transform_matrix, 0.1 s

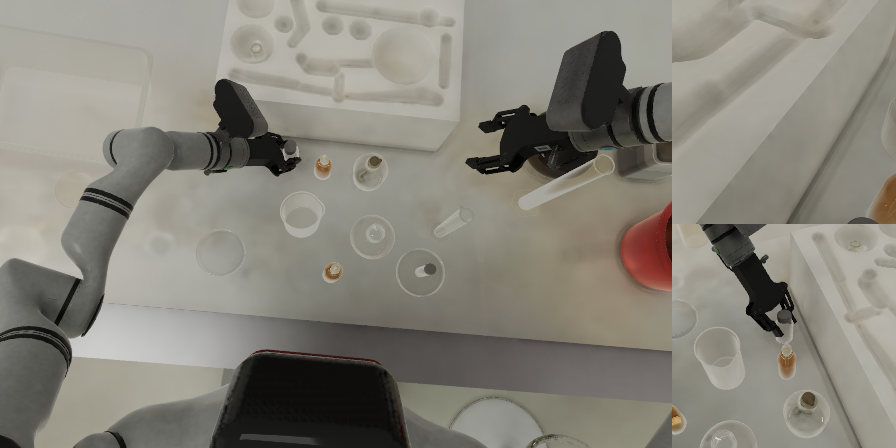R 408 -212 294, 15 47 -87, 96 -29 1, 53. L 450 85 61, 35 -54 -76, -84 -54 1, 32. Camera 154 12 854, 20 -4 -98, 9 -99 6
right matrix: 0.249 0.957 0.147 0.408 0.834 -0.289 0.471 -0.212 0.493 0.005 -0.870 0.294; gripper: 0.053
left matrix: 0.420 -0.839 0.346 0.450 -0.639 -0.545 -0.543 0.085 0.644 0.007 -0.765 0.061; gripper: 0.032

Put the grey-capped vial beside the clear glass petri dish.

right matrix: 0.250 0.957 0.147 0.408 0.833 -0.290 0.470 -0.212 0.493 0.005 -0.870 0.294; gripper: 0.054
left matrix: 0.416 -0.840 0.347 0.450 -0.643 -0.542 -0.541 0.085 0.643 0.002 -0.766 0.067; gripper: 0.019
